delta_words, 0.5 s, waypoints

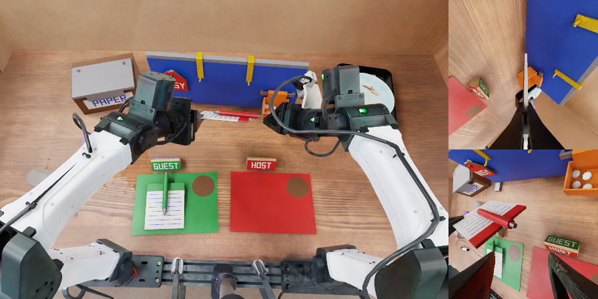R 130 577 360, -55 72 41, 82 56 11, 55. L -59 592 388, 49 68 55, 7 -66 75, 5. Camera 799, 1 89 45, 100 -1 0

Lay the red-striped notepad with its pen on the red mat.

R right 34 down 1 away 1 tipnear 35 cw 33 tipleft 14 open 1 L right 90 down 45 near 50 tipaway 40 cw 4 tipleft 16 close 5
